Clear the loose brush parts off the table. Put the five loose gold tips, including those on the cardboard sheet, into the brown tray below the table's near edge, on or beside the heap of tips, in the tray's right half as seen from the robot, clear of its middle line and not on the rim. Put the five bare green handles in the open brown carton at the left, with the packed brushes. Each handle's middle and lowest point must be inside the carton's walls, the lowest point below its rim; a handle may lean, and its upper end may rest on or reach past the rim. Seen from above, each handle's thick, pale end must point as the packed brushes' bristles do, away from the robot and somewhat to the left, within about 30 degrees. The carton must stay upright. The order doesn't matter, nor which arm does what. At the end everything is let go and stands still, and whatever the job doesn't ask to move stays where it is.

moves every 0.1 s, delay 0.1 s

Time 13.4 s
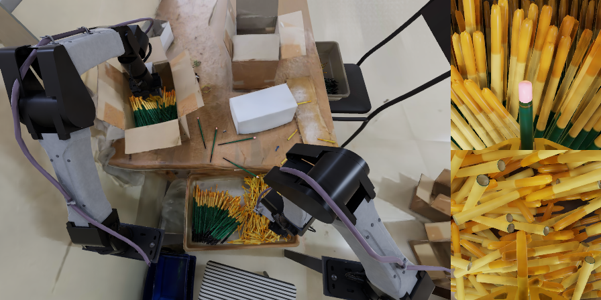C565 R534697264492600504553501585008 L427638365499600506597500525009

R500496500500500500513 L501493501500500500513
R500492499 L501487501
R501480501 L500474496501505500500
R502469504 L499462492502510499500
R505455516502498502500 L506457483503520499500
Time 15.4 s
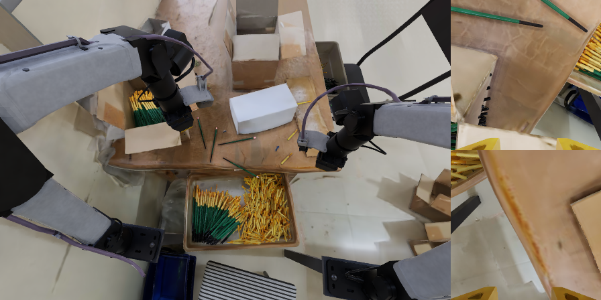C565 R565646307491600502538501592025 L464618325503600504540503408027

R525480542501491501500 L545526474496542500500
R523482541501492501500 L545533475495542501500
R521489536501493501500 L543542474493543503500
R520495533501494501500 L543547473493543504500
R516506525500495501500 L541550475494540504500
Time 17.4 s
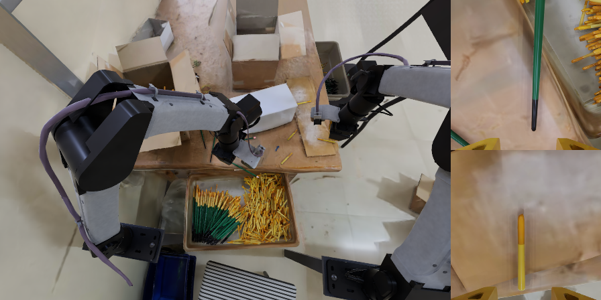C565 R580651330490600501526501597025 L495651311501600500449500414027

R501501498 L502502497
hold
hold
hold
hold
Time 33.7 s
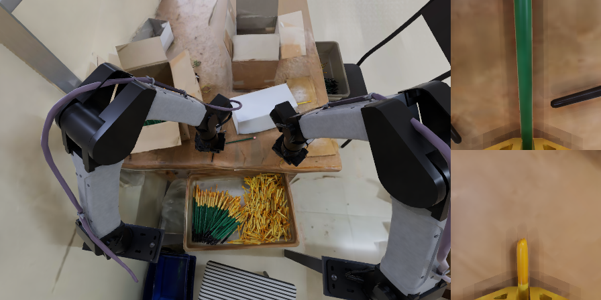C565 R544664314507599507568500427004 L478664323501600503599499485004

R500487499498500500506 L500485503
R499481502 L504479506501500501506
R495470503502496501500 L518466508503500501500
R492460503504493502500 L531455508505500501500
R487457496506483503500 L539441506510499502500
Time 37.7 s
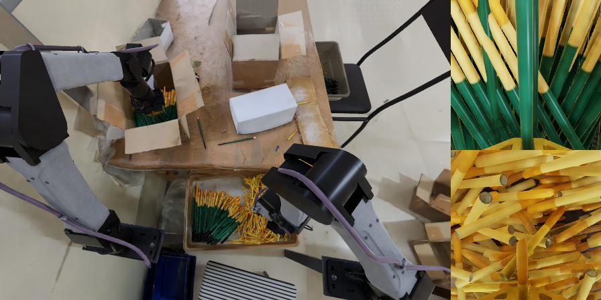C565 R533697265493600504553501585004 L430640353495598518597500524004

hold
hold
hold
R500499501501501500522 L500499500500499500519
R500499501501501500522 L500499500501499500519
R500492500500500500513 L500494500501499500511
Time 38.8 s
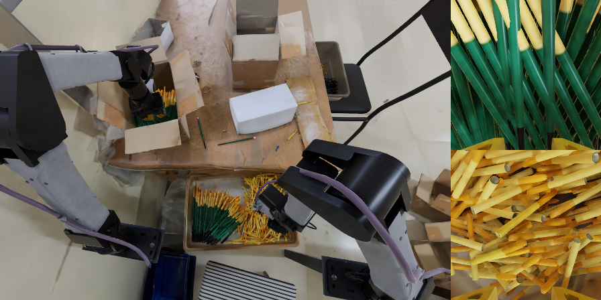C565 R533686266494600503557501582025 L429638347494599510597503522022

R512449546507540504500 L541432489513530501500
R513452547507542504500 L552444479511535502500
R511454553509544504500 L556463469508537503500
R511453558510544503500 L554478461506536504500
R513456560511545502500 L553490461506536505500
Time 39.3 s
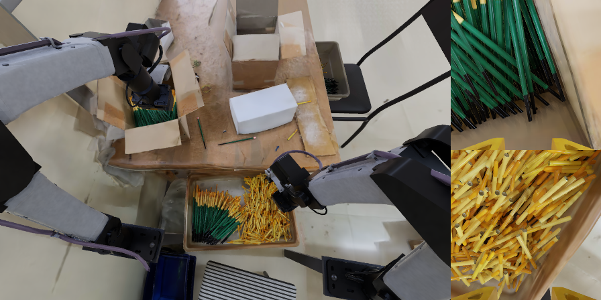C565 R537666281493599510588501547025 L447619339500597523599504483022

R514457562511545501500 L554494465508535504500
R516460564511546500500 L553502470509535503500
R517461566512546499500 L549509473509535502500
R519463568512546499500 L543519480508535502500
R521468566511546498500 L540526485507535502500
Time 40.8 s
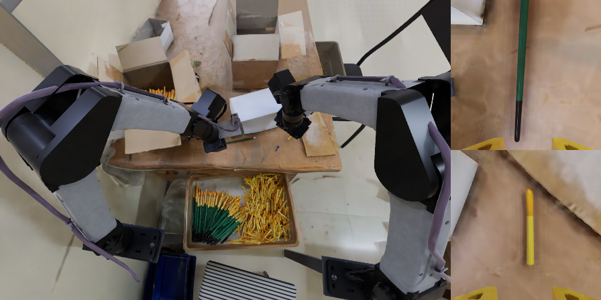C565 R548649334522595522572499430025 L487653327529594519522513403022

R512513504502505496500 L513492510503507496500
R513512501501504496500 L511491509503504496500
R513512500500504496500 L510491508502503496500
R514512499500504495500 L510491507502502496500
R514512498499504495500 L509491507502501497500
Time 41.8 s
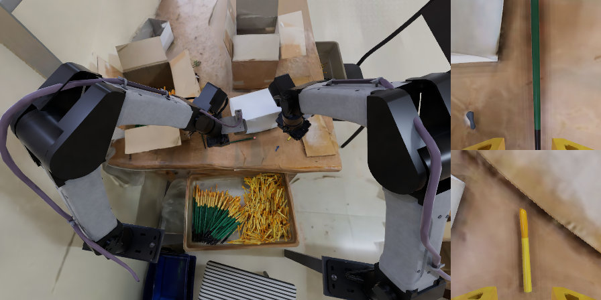C565 R551652335527594523569498427025 L491652331535592519515515402022

hold
hold
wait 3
R497510498 L501510500500500499500
R495519497501499499500 L504519502501500498500
R497527496 L505526501
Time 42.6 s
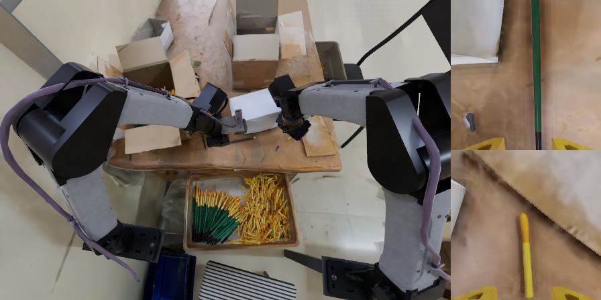C565 R551654336527593524568499427025 L492653331536591520515515402022

R502529497 L503530497
R501522499 L502525496
R501515501 L502519495
R500507501 L502510496
R499503501 L503504497
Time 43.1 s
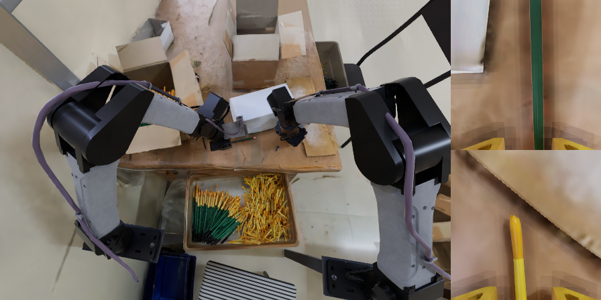C565 R551663335528593524568498427025 L493663332537591519515515402022

R498503500 L502501497
R498503499 L502501497
R498503500 L502501497
R499503500 L502501497
R499503500 L501501496
R500503500 L500502496
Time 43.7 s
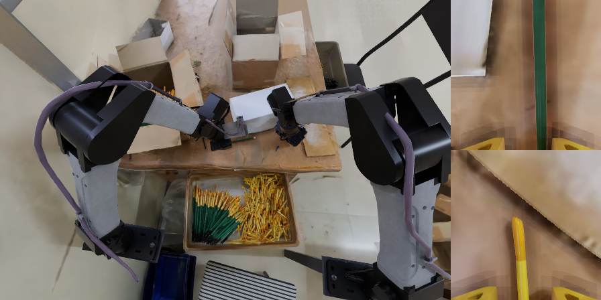C565 R551663336528593524568499427025 L493663333537591520515516402022

R500502500 L500502496
R500502500 L500502496
R500502500 L499502496
R500502500 L498502497
R500502500 L498502497
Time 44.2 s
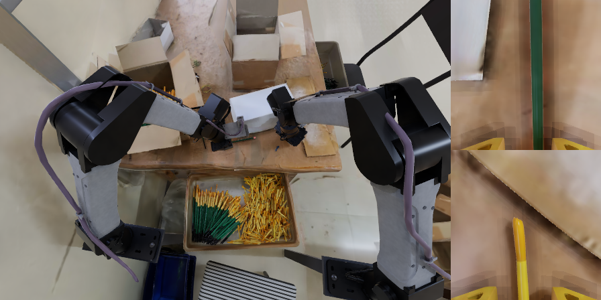C565 R551663336528593524568499427025 L494663332537591520516515402022

R499502500 L499501499
R499502500
R499502499
R500502499
R500502499
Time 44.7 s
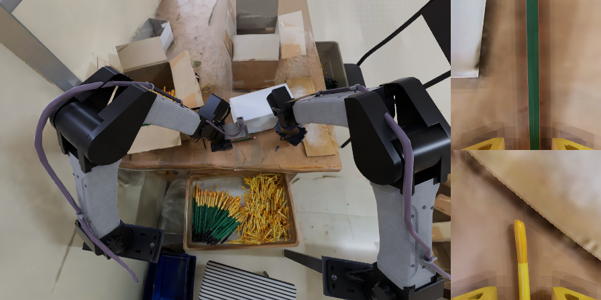C565 R551663336528593525568498427025 L493663332537591520516515402022

R500504497500500500495 L498503498500500500495
R500505495500500500495 L497505497500500500495
R501507494499500500494 L496507496500500500494
R502508491498500500494 L495508496499500501494
R503508490498500500494 L494508496499500502494
R502508489497500500494 L494508497499500502495
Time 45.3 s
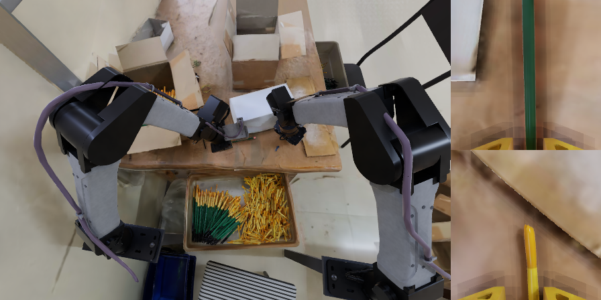C565 R551663337528592527568500427016 L494663331539590520515515402013

R501508488497500501494 L494508497499500503495
R500508488496500501495 L494507498499499503495
R500508487496500501495 L493507499500499503495
R500508487496500502495 L493507499500499503500
R500508487496500502495 L494507499
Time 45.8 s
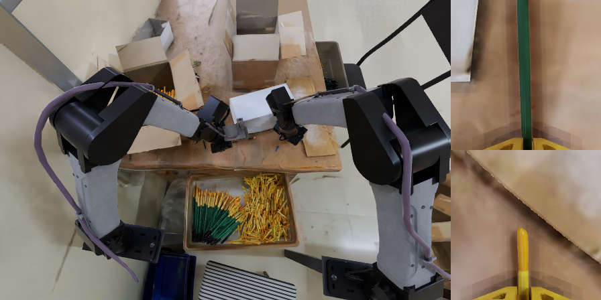C565 R551663338530591528568500427005 L494663331540590520515515402003

R500508487496500502500 L494507498
R499507488495500502500 L495506499499500502507
R499506488495500502500 L495505499
R498500491496499502507 L497498501
R497493494496500502500 L498491503
R497486494496500502500 L497484504
R497479497498500503500 L496478505
R493468495500496504500 L494460500502497500500
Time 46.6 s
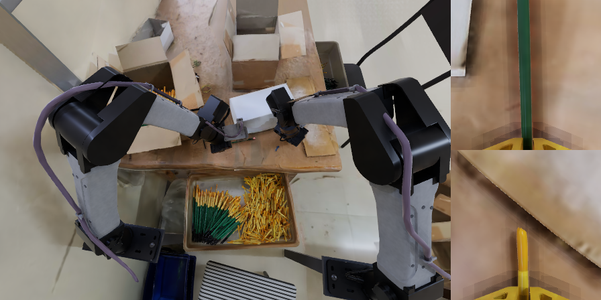C565 R552663335531592524568496427004 L493663330538591517515512402004

R490457490501491504500 L494443496504494498500
R485453474501481506500 L492423494506486494500
R479450466504472507500 L490412494507480491500
R472454460504465507500 L482410498506473490500
R469462455503460506500 L475413504505468489500
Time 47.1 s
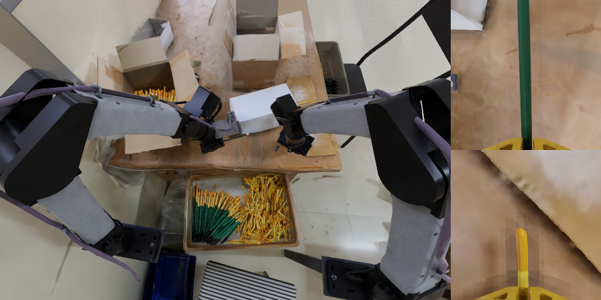C565 R551658322525594522580493440004 L486644324534591522527512405004

R471472451502458506500 L467417513504464489500
R472477449501457505500 L461420519504461489500
R472481450501457505500 L456432529505459490500
R471484452501457506500 L457437538507459490500
R471492455500457505500 L452452547507459491500
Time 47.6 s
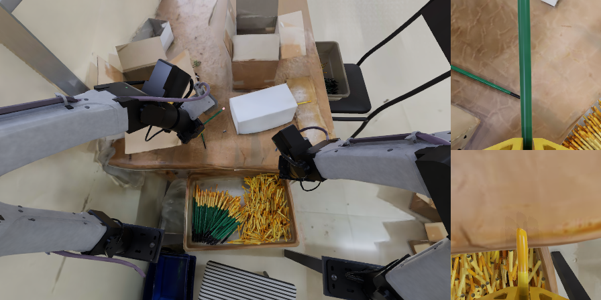C565 R544656298508596526599495488004 L471620325528589535566509426004

R471499457500457505500 L446465550507458492500
R472511462499457505500 L442479552506458493500
R473520465498458504500 L441489553505459494500
R475532469497458503500 L441500554505459494500
R480543465495457500500 L440505553505459495500
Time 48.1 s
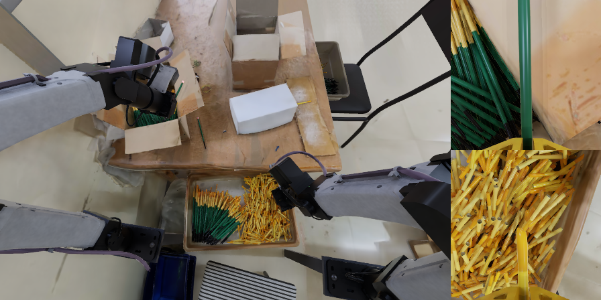C565 R535665281493597522592498540004 L449617342510588546595505470004

R484546465496459500500 L445511546506462495500
R486545468497460501500 L449516541507464496500
R490540473498467502500 L460519531507471497500
R494536476499472502500 L468522525506477498500
R495527483500481503500 L479518517505485499500
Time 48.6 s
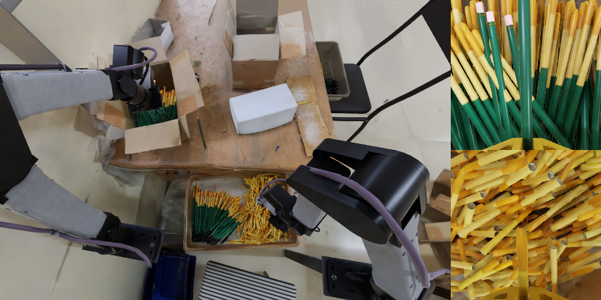C565 R533688268488599512564499577004 L430631356492587548599502514004

R496521488500488503500 L486519509503490499500
R494511495500493504500 L491513504502494500500
R491505500501496504500 L493508502502496500500
R487498505502497505500 L493501503502497500500
R485495507502498505500 L493496504502498500500
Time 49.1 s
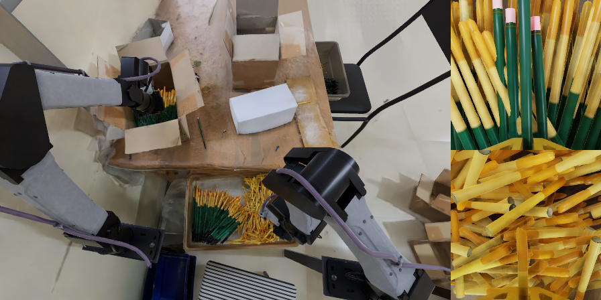C565 R537697261488599508554500584004 L427640358489587549597500522004

R486494508502498505500 L493494504502498501500
R486494508502499505500 L494494504502498501500
R486494508502499505500 L494494504502498500500
R487494508502499504500 L494494504502498500500
R487494507502499504500 L494494504502498500500
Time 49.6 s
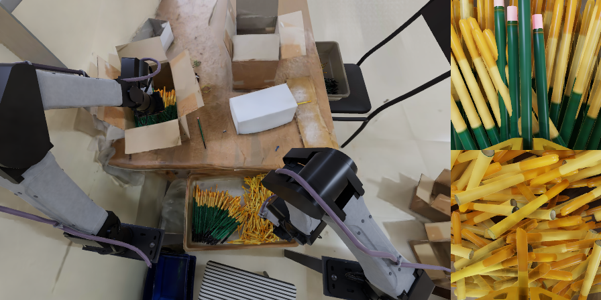C565 R536698262487599508554500584004 L427640358488587549597500523004

R488494507502499504500 L496494504
R490494506501499503500 L499494504
R491494506502500503500 L500494504
R494495505 L500494504
R498498501 L500495504
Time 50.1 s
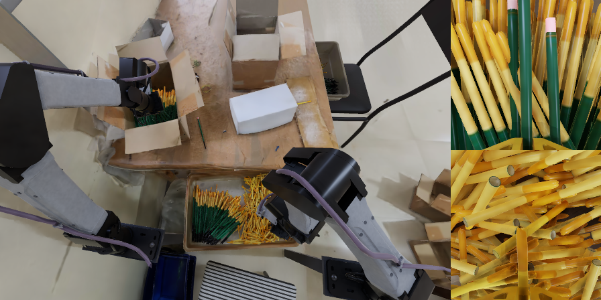C565 R533697263484598509553500585004 L425640358488586549597500524004

L500495504
L500495504
L500495503
L500495503
L501495503
L501495503
L501495503
L501496502
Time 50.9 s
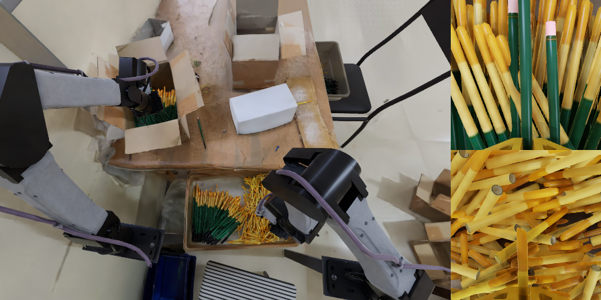C565 R533696263484598510553500585004 L425640358488586549597500524004

L500497501
L500498501
L500498501
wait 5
R500500501500500500514 L500499500500500500524
R501499501500500500512 L500499500500500500524
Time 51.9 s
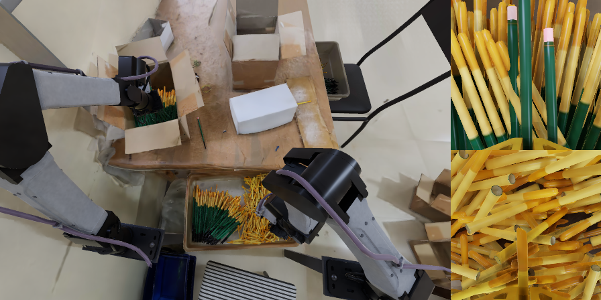C565 R533696263484598510553500585004 L425639359488586550597500524004

R501493500500499500506 L500496500500500500513
R501487499 L500494500
R505472505499505500500 L501484498
R511460510498511499500 L502477495
R514453524498522501500 L508469489
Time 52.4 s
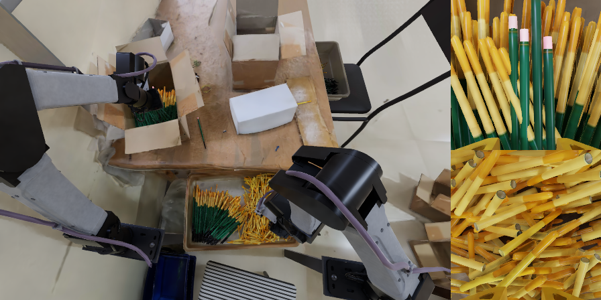C565 R532692264483598510553500585016 L425636359488586550597500524027

R518452535498531503500 L515465483501500500500
R520457540498536503500 L525467475501500500500
R520460541498537504500 L534470469501500500500
R517462545500538505500 L538480464500499500500
R517462547500539505500 L539490460499497501500
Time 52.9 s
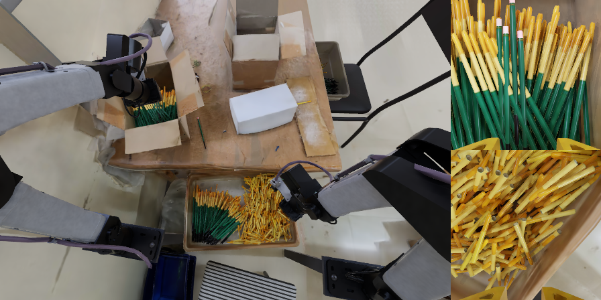C565 R541670276487599512583504555016 L434617352489583554597498523027

R518464547500539505500 L539501457497496502500
R518466549500540505500 L539508456496495502500
R520469551501540504500 L538513458497495503500
R521471554501540504500 L538515460498494503500
R522473556501540504500 L538521462498494503500
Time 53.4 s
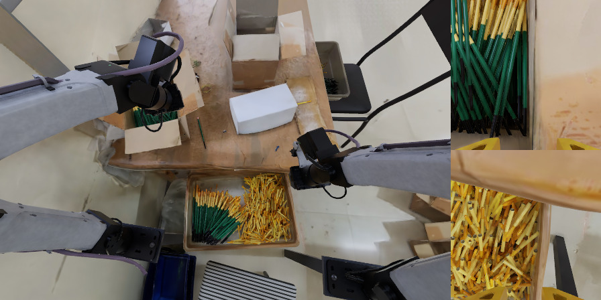C565 R549656294489598516599509508016 L454611339489582556597497522027

R524475558502541504500 L538524465499493503500
R526480557501541503500 L537532468499493504500
R528488553498541503500 L537540471498493505500
R529491552498542503500 L533544474499493505500
R529491553499542503500 L530545477501493504500
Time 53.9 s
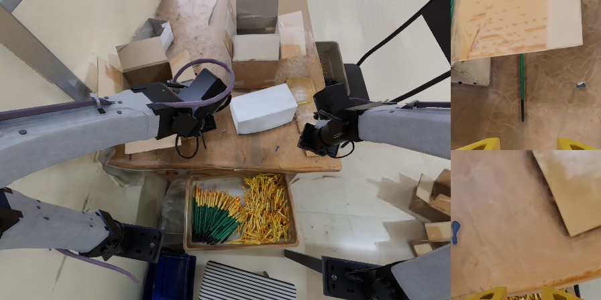C565 R556644318493597525590517460016 L473618326487582556597498524027

R529492555499542502500 L523547482502494504500
R530493555500542502500 L518549486502495503500
R530498557500543501500 L506551491501496504500
R530501557500543501500 L496554494500497506500
R527512558501540500500 L483554496498498508500
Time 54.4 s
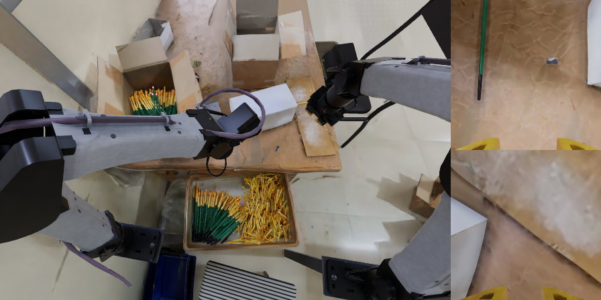C565 R564636341501596528558522422016 L485631322488579560596493529027

R525522556501536500500 L473554496496499510500
R519535545499527499500 L470548497495500510500
R514544535498519498500 L468544499495500510500
R511544522497511498500 L470539496494501511500
R509541515496507497500 L473536493493502511500
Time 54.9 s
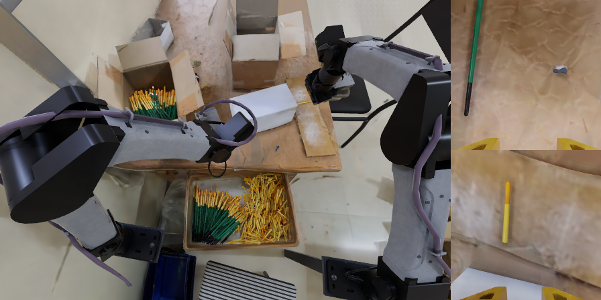C565 R568642362508595529528526408016 L483642326487578561594491532027

R508532509496504497500 L476533491493503510500
R508527506497503497500 L478531491494503509500
R509522501497502497500 L479529488493503510500
R510520499497502497500 L481528486493502510500
R510519499497502497500 L482526486493502509500
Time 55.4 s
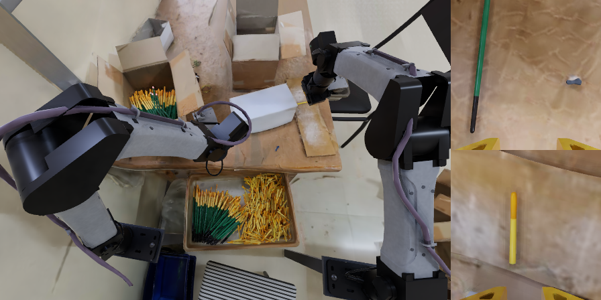C565 R568647366509595528525525407016 L480645329486577562595492531027

R509519499497502497500 L483525486493502509500
R509519499497502497500 L483525486493502508500
R509519499497502497500 L483525486493502508500
R507516498497501497500 L486520488494501507500
R506509499498501498500 L493511493497501504500
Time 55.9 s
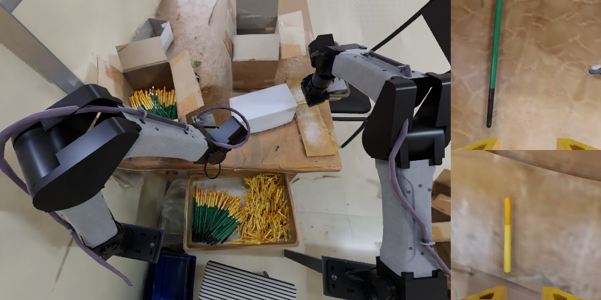C565 R568651365511596527525523406016 L477650326483579559595498531027

R505501501 L497504497
R504498501 L498502498
R502499499 L499501498
hold
hold
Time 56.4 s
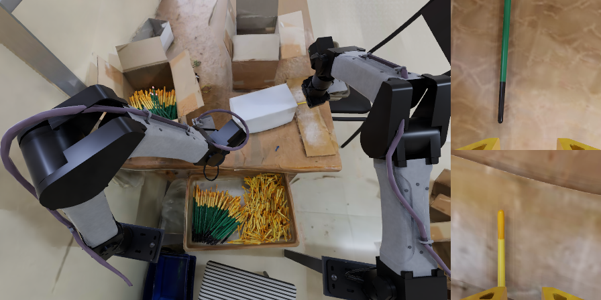C565 R570652366512596526524523406016 L476652325481579558595501530027

hold
hold
R499503502 L498503502
R498507505500499499500 L496507504
R497512511 L493512507
R497519512500498498500 L489516510
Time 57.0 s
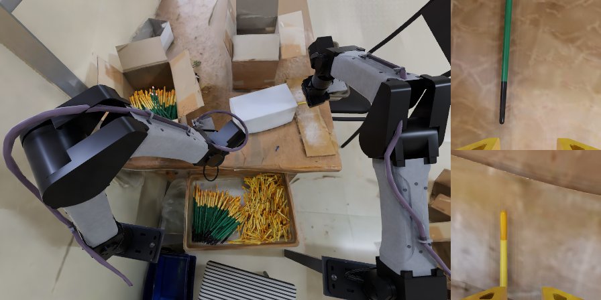C565 R570652366512596526524523406016 L475652325481579558595501530027

R496521513 L485516512
R495519513 L483515514
R496513510 L488510510
R497508507 L494507506
R497503504 L499504502
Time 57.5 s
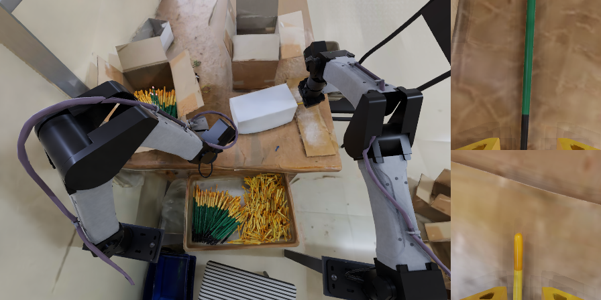C565 R570659371514596526524522405016 L470659330480579558595501531027

R497501503 L501501502
R497502501 L500500502
R497504500 L501500503
R497504499 L501500503
R497504500 L501500503
R497504499 L501499503
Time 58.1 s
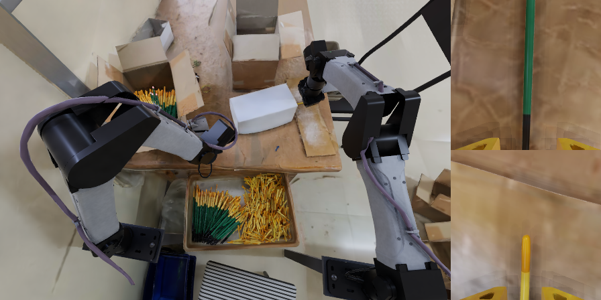C565 R570659372514595526524523406016 L469660330481580557595502530027

R497503500 L501499502
R497501500 L501499502
R497501500 L501499501
R498500500
hold
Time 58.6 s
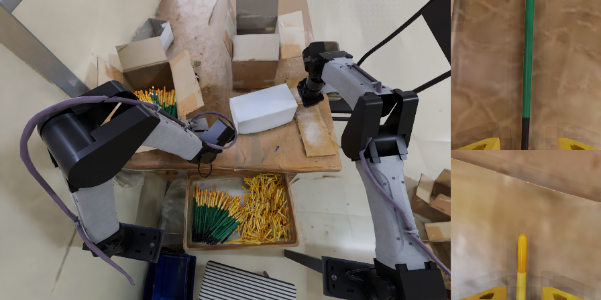C565 R570660372514596526525522406016 L469660330481580557595501530027

hold
R499504502 L499504502
R499509503 L498508503
R499511504 L496511502
R499511502 L496511500
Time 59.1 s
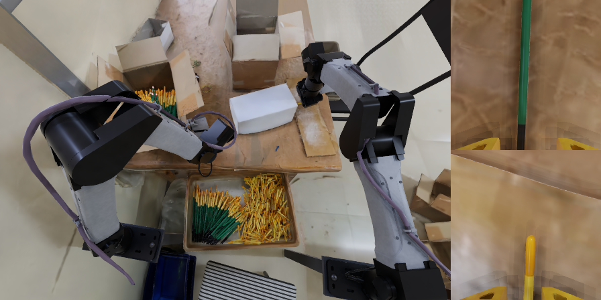C565 R569661373514595527526523406016 L469661331482579558595500530027

R499506501 L497507499
R499506499 L498504499
R499506497 L498502499
R500506497 L498502498
R500506497 L498502498
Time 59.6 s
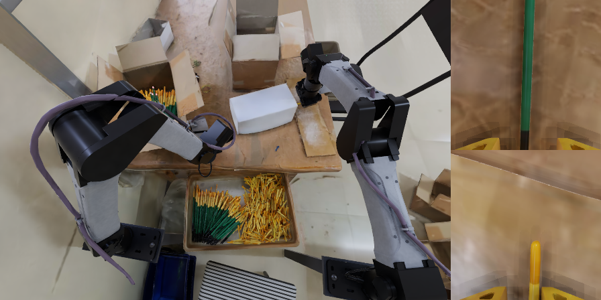C565 R569662374514595528526524406016 L469663332482579558595500530027

R499506497 L499502498
R499506497 L499502498
R500505497 L499501498
R500505497
R499505497
R499505497
R500505497
R500505497
R500506495499500500495 L499502498499500500495
R500506494499500500495 L498504496499500500495
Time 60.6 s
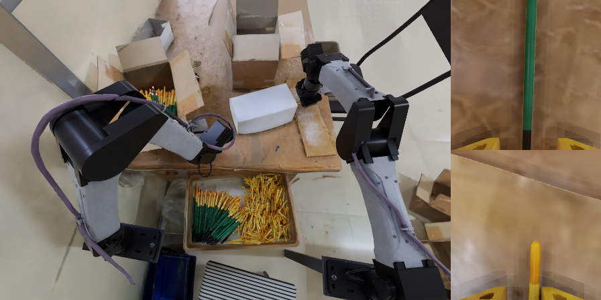C565 R569662374514595527526523406015 L469663332481579558595501530026

R499508493499500500495 L497506496499500500494
R499509493499500501495 L497507495499500500494
R499509494498500501495 L497507494499500501494
R499508496499500501495 L497507494498500501494
R499508496 L497507494498500501494
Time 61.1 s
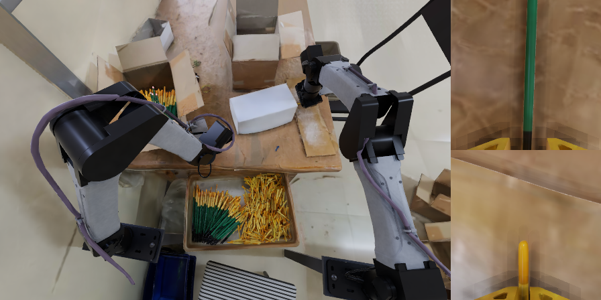C565 R570662373515595528526523406004 L468663332482579559595500530016

R499508496 L497507495498500501495
R499508496 L497507494498500501495
R499508496498500502507 L498507494497500501495
R499508496 L498507495497500500495
R498508496 L498507495
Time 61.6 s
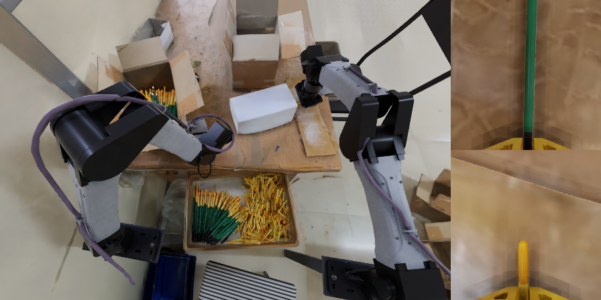C565 R570662373515595528526523406004 L468663332482578559595500530003

R498507496 L498506495
R498506497 L499505496
R498499499 L500498498
R498493502 L501490501498500500507
R499487499 L504486499
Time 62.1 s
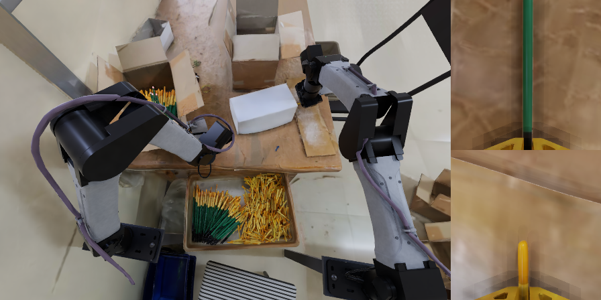C565 R570662373515595527526522406004 L468663331481578559595500530003

R500482497 L509481498
R504470484501497502500 L518473497502500497500
R509457473500494502500 L526465495504500495500
R511450458499485502500 L537455490507500493500
R509444456503476503500 L544445490511499492500
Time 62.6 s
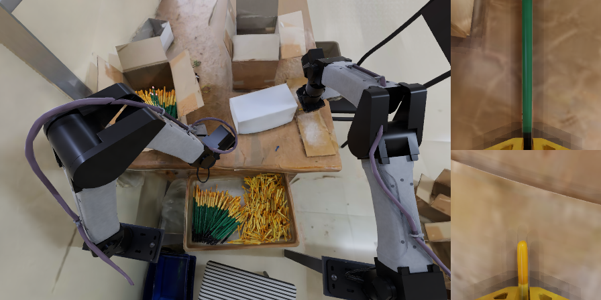C565 R570662363514597520530515406004 L466663323475583550595512528003

R504443457506469503500 L544433485514498490500
R497444459507465502500 L539426481517496489500
R485454458507461501500 L528421478518496489500
R479464454506459501500 L521421477518495488500
R474470452505458501500 L511423484518495488500
